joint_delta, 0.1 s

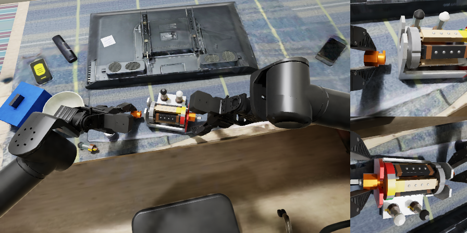R joints -72 -54 69 -127 -76 72 0, 417 -84 61, 26 38 -89, 94 -33 13, 56. L joints -54 62 -63 -118 -7 24 -53, 492 140 39, 41 -41 -81, -79 29 -54, 29. Camera 184 30 691, 38 -7 -92, -17 -98 0

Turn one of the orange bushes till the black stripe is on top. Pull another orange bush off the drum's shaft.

R467518513624533483696501 L417410484620519512325471
